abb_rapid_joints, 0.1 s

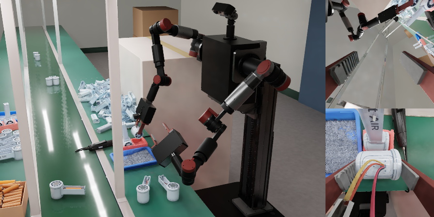R joints 14 110 -58 -90 -102 -37 -61, 441 -157 113, 38 -4 -92, 1 -100 5, 64. L joints -127 -104 32 -55 -61 123 -128, 441 185 242, 8 -94 33, 69 -18 -70, 70. Camera 943 1615 903, -32 -88 -34, -94 34 0
T_ROB_R: MoveAbsJ [14.4,110.0,-58.2,-90.5,-101.7,-37.5,-61.3], vmax, fine, tool0;
T_ROB_R: g_MoveTo 63.9;
T_ROB_L: MoveAbsJ [-127.2,-103.7,31.8,-55.1,-61.1,123.4,-127.6], vmax, fine, tool0;
T_ROB_L: g_MoveTo 69.6;

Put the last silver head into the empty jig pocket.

T_ROB_R: MoveAbsJ [13.7,110.0,-58.5,-90.4,-102.8,-37.4,-60.0], vmax, fine, tool0;
T_ROB_R: g_MoveTo 23.6;
T_ROB_L: g_MoveTo 70.0;
